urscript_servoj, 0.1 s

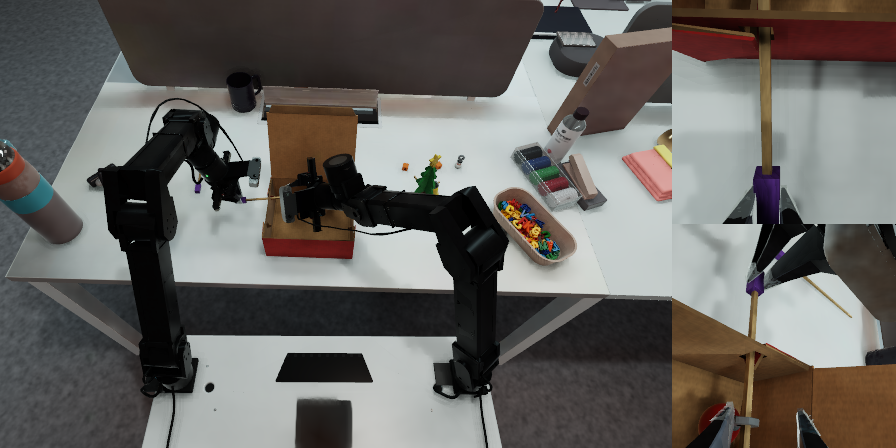R joints 39 114 71 12 -20 -69, 392 88 107, 40 78 -48, 68 9 73, 33. L joints -3 120 101 -69 20 88, 406 221 67, -1 -34 -94, -100 1 1, 11. Camera -182 -1 871, 54 -2 -84, 0 -100 3
servoj([0.6836, 1.9899, 1.2471, 0.2052, -0.3512, -1.2076]) # right
rq_move(160) # right
servoj([-0.0473, 2.0971, 1.7679, -1.2070, 0.3578, 1.5414]) # left
rq_move(223) # left

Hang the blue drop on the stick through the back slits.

servoj([0.6791, 1.8618, 1.1857, 0.1319, -0.3428, -1.1700]) # right
rq_move(92) # right
rq_move(255) # left
